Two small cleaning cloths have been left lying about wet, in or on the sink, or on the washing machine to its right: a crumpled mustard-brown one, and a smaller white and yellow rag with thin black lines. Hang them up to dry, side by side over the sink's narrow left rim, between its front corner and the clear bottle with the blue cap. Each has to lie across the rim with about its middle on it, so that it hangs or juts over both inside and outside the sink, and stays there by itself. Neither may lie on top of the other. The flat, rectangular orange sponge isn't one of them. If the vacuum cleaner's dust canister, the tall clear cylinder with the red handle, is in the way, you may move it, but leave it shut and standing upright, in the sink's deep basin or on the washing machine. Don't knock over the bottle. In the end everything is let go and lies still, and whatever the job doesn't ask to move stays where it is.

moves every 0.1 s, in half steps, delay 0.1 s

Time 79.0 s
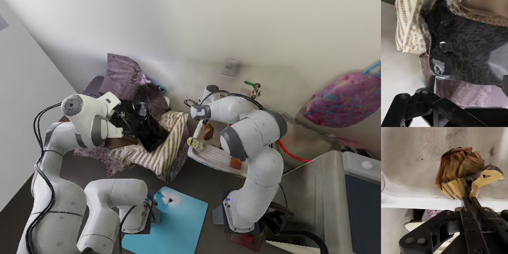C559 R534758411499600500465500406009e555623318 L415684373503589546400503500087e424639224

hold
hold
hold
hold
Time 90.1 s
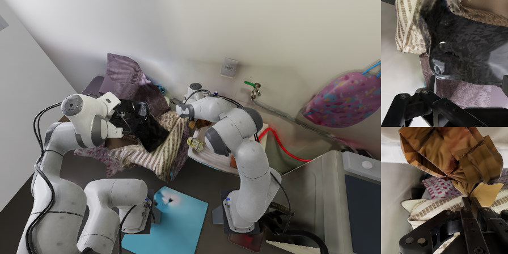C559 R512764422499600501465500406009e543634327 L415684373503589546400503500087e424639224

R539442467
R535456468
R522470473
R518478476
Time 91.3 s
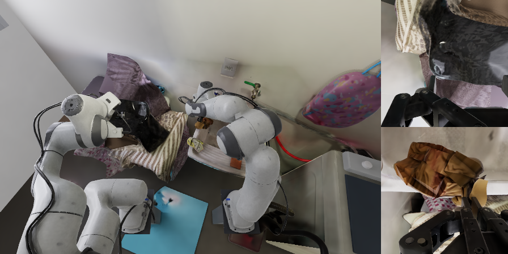C559 R526756414499600498464498407009e552625320 L415684373503589546400503500087e424639224

R493486504
R489488507
R488488508
R488486508
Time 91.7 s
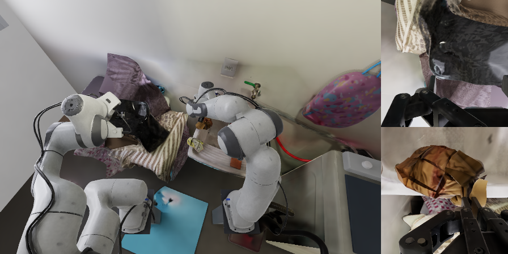C559 R527756414499600498465498406009e553625320 L415684373503589546400503500087e424639224

R488488508
R487490506
R490494503
R495498504
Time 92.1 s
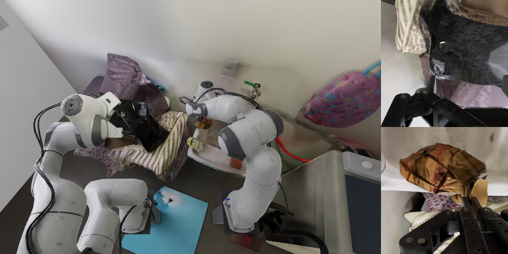C559 R526754414499600500466500406009e553625319 L415684373503589546400503500087e424639224

hold
hold
hold
hold
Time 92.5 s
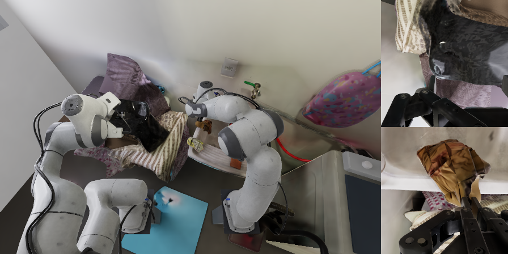C559 R525754414499600500465500406009e553624319 L415684373503589546400503500087e424639224

hold
hold
hold
hold
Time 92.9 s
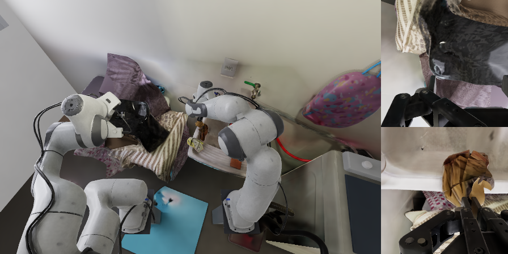C559 R525754415499600500465500406009e553624319 L415684373503589546400503500087e424639224

hold
hold
hold
R474514509
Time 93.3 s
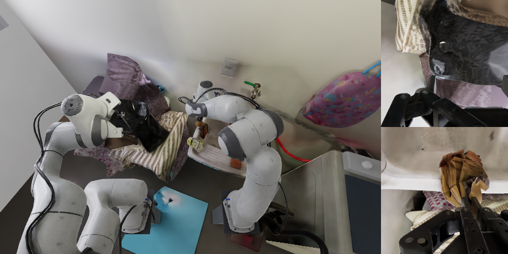C559 R525754415499600500465500406009e552625319 L415684373503589546400503500087e424639224

R448522521
R447522519
R439536519
R436548517
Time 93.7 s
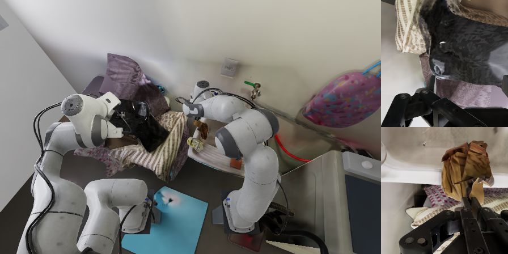C559 R521755417501600501466501406009e550627321 L415684373503589546400503500087e424639224

R439558519
R443562518
R451556518
R459548515
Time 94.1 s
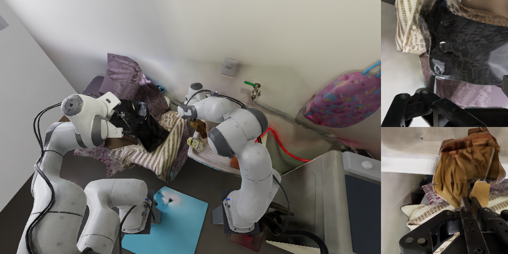C559 R514763419502600500466501406009e544632325 L415684373503589546400503500087e424639224

R466542513500502506492
R470536512500502506492
R474526509500504506492
R476524504500504508492
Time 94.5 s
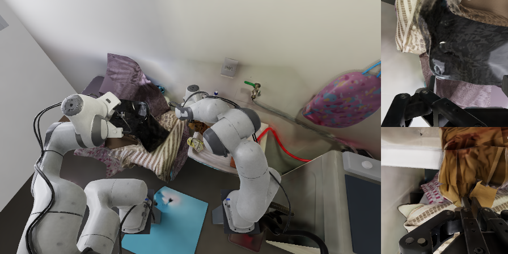C559 R512768420503600500466501406009e541636327 L415684373503589546400503500087e424639224

R476526502500504508492
R476530502500502508492
R476534502498502507492
R476536502498502507492
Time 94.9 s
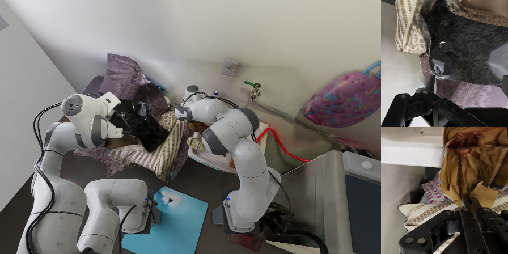C559 R511769421503600501466502406009e540637328 L415684373503589546400503500087e424639224

R480534501498502507492
R481530499498504507492
R483526498500504506492
R485524498500502506492
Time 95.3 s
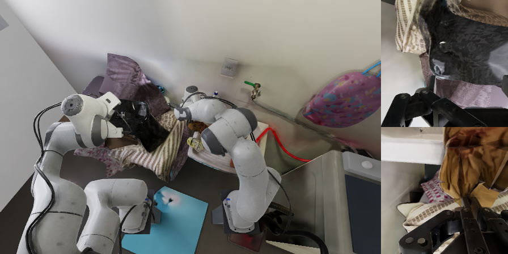C559 R510771422503600500466501406009e539638329 L415684373503589546400503500087e424639224

R487522497500502506492
R487522497498502507492
R487522497498502507492
R489518497500502506492
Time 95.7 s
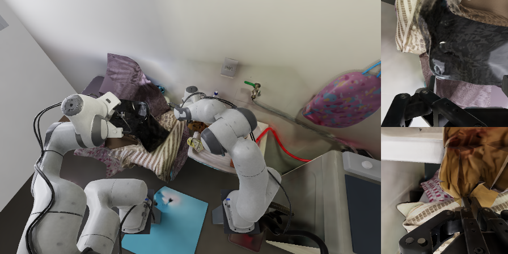C559 R509771422502600500465501406009e539639330 L415684373503589546400503500087e424639224

R493514498
R499506496
hold
R504498499
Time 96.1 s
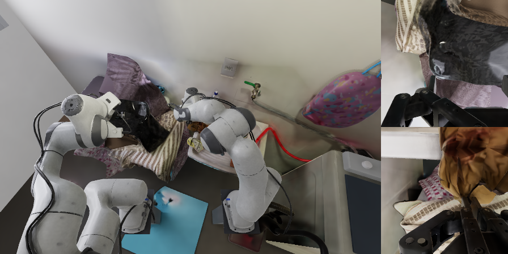C559 R507774421500600500464500407009e539640331 L415684373503589546400503500087e424639224

R506496498
R506496498
R506496498
R506496498
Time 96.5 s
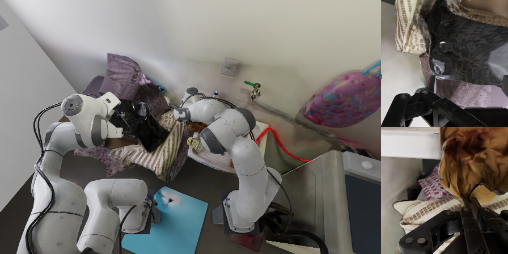C559 R507774421500600500465500406009e539640331 L415684373503589546400503500087e424639224

R506496498
R506496498
R506496498
R506496498
R506496498
R506496498
R506496498
R503496497
R503496497
R503498497
R503498497
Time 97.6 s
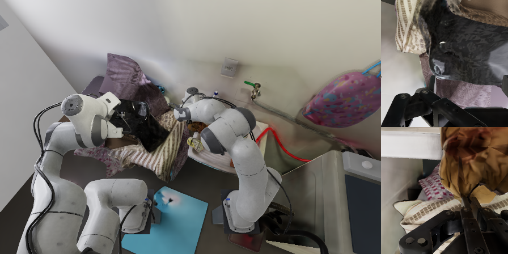C559 R508774422499600500465500406009e539640331 L415684373503589546400503500087e424639224

R503498497
R501498498
hold
hold
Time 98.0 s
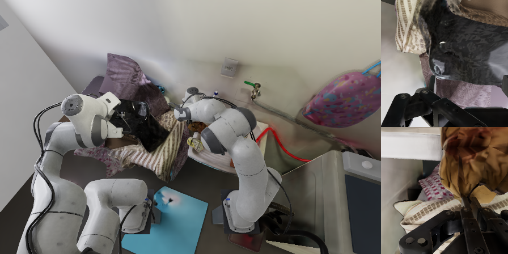C559 R508773422499600500465500406009e539640331 L415684373503589546400503500087e424639224

hold
hold
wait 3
R499500498499500498537
R499500498499500498537
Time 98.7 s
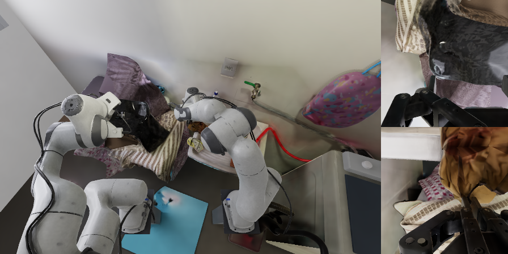C559 R508773421499600500465500406009e539640331 L415684373503589546400503500087e424639224

R499500498499500498536
R499500498498500499533
R499502496498500501524
R496500499500502500515
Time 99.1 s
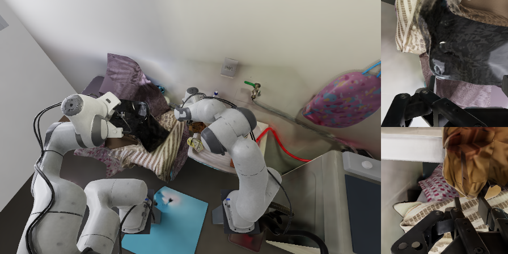C559 R509774421500600500465500406035e539639330 L415684373503589546400503500087e424639224

R493498504501500502506
R489496507
R491496506
R491496506
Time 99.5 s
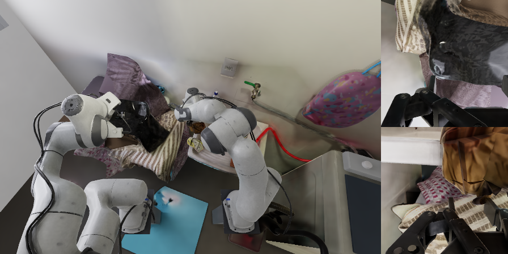C559 R509774420501600499465499406046e539639330 L415684373503589546400503500087e424639224

R491496506
R493496506
R495498504
R496500501
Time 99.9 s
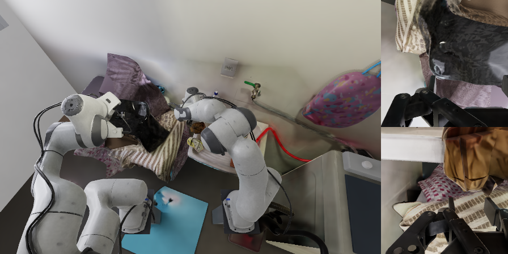C559 R508773421500600500466500406046e539639330 L415684373503589546400503500087e424639224

R494476502
R490452503
R489418499500502500540
R493392496500502500540
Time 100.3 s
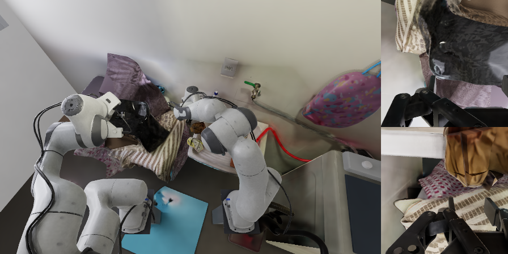C559 R507770422499600500466500406046e540638329 L415684373503589546400503500087e424639224

R504384462499502498540
R513388428499504498531
R523426401499504496522
R528462382499506496513
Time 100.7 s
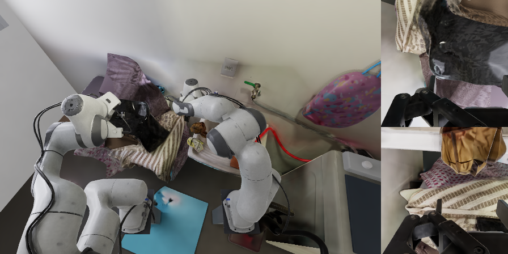C559 R505754419499600500465500406079e544631323 L415684373503589546400503500087e424639224

R530488376499506498500
R527502403
R527504410
R528502412504504499500
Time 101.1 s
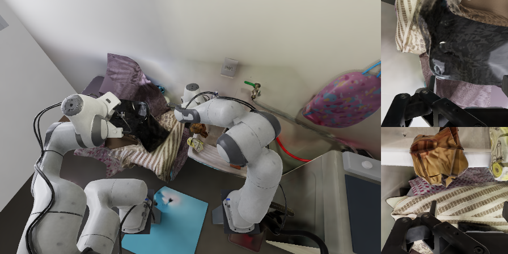C559 R507751404500600498464498407088e551623314 L415684373503589546400503500087e424639224

R527502408504504499500
R522498421504504501500
R518496429505504503500
R518496437505504503500
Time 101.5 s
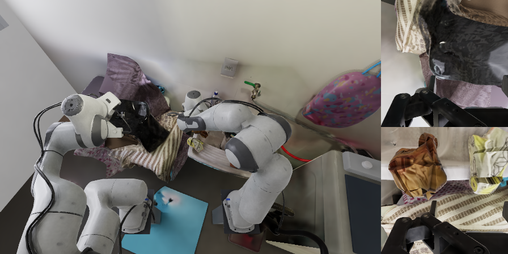C559 R509752392501600498463498407088e556619309 L415684373503589546400503500087e424639224

R516498444504504501500
R514498453
R512498461
R510498468
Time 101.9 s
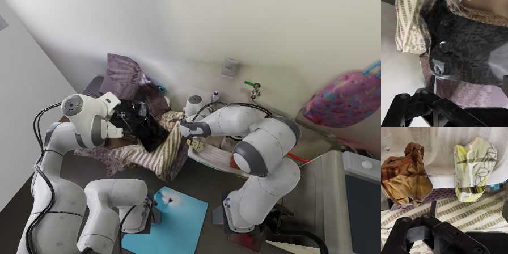C559 R511752384501600498462498408088e560617305 L415684373503589546400503500087e424639224

R510498475
R508498477
R508500477505502503500
R506500478505504503500
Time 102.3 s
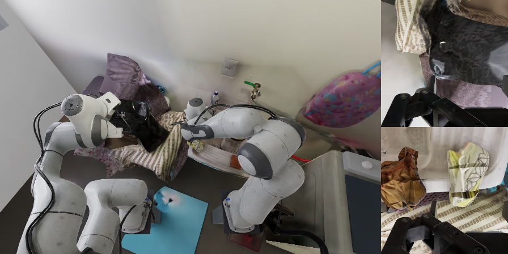C559 R512752380501600498461498408088e563616303 L415684373503589546400503500087e424639224

R506500484
R505498488
R505498495
R503498497
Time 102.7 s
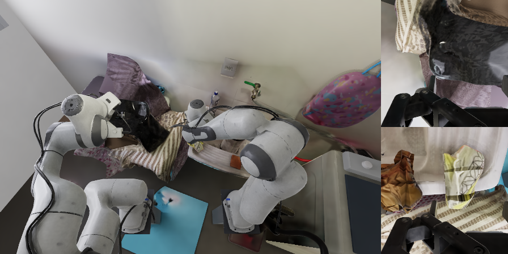C559 R512752378500600498460498408088e564615302 L415684373503589546400503500087e424639224

hold
hold
hold
hold
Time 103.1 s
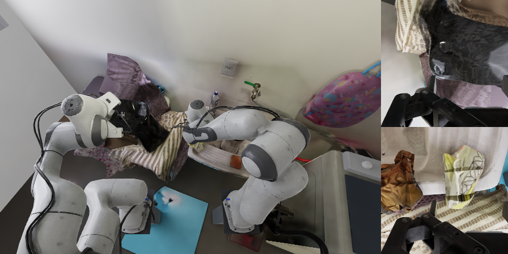C559 R512752378500600499460499408088e565615302 L415684373503589546400503500087e424639224

hold
hold
hold
hold
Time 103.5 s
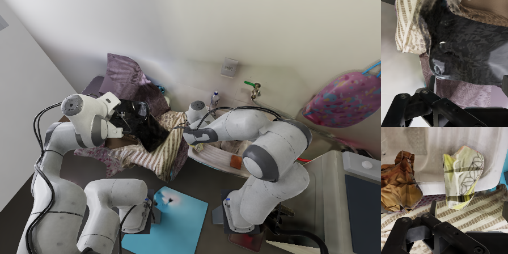C559 R513752378499600500460500408088e566615301 L415684373503589546400503500087e424639224

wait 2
R508528498506496513500
R517554495512494528500
R522578490511492534500
R528592490511492534500
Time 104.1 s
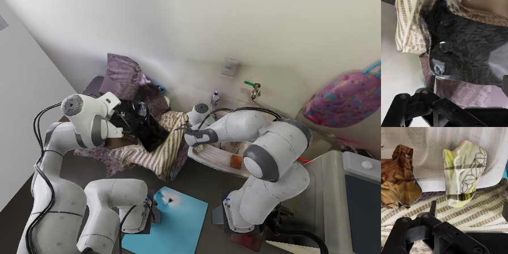C559 R512755377490599504461500408088e565615301 L415684373503589546400503500087e424639224

R519592501510494520500
R505590509508494508500
R497572513504496501500
R492562517
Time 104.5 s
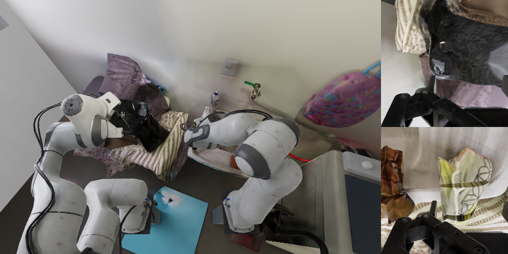C559 R515766375478597507462498408088e560617304 L415684373503589546400503500087e424639224

R487550520
R489536520502498499460
R493526519502498499460
R494520516500498500460
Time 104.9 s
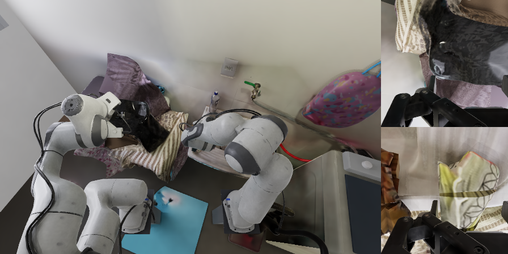C559 R514771375479598508462499407081e554620308 L415684373503589546400503500087e424639224

R494514514501498502460
R495512512501498502460
R495512512501498502460
R494512510500498500460
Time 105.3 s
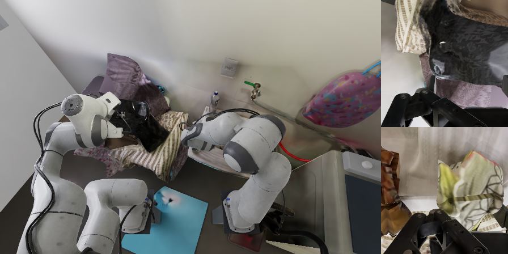C559 R514772376479597508463499407064e553620309 L415684373503589546400503500087e424639224

R494510510500498500460
R496508507
R497506505
R500502500500500500460
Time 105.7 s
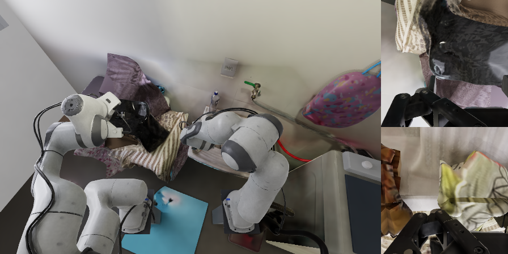C559 R514773377479597508464500407062e551621310 L415684373503589546400503500087e424639224

R499498496500500500460
R501496496500500500460
R501496496500500500460
R501496496500500500460
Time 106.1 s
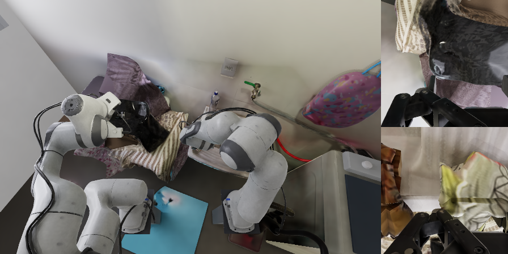C559 R514774378479597508464500407059e551622311 L415684373503589546400503500087e424639224

R501496496
R501496496
R501496496
R501496496
R497486497495500489490
R491476498492500477490
R487480499488502470490
R482486497487504468490
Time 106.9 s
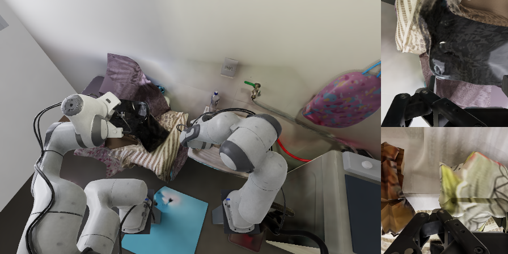C559 R513773378485599506465501406059e550621310 L415684373503589546400503500087e424639224

R484494500488504470490
R491506506490504480490
R501516512494504485490
R510522514497504490490
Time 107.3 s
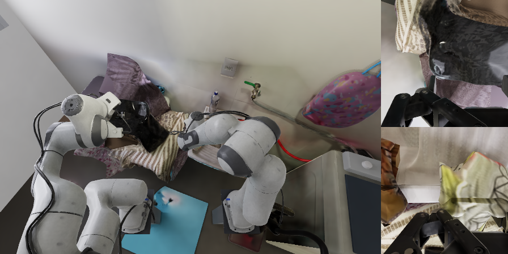C559 R509771377496600501465500406059e548621307 L415684373503589546400503500087e424639224

R511520511497504490490
R509514510498504492490
R505508509498502494490
R505504509
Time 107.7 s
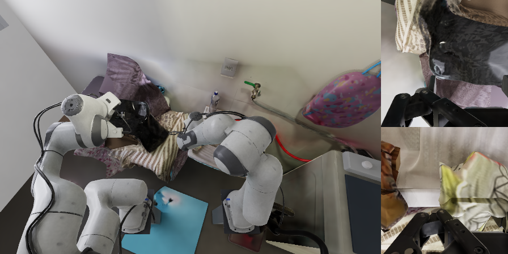C559 R510773377498600501464500407059e546623308 L415684373503589546400503500087e424639224

R504504507
R504504507
R506504507
R504502505
